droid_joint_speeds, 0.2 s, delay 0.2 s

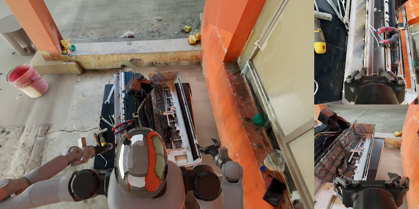R joints -122 72 71 135 21 -31 -37, 299 -340 216, 79 22 -58, 27 -96 0, 102. L joints 146 -12 -62 -119 -114 20 8, 308 217 143, 41 -65 -64, 6 -68 73, 29. Camera -142 -33 1331, 54 -2 -84, -3 -100 0

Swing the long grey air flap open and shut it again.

[0.00, 0.00, 0.00, 0.00, 0.00, 0.00, 0.00, 0.00, -0.01, -0.04, -0.08, -0.03, -0.02, 0.11, -0.05, 0.77]
